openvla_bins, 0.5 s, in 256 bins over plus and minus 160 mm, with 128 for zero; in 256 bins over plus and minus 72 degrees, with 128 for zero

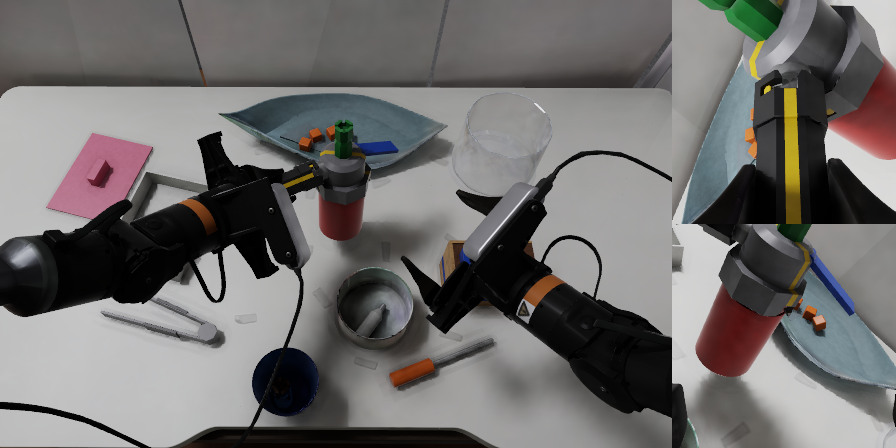R 116 9 593, -55 -47 69, 65 -76 0, 91. L -68 -43 628, 52 -34 78, 36 92 16, 28. Camera 706, 0 -48 -88

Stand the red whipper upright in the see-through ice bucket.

215 94 100 139 145 163 235 209 72 101 122 130 130 44
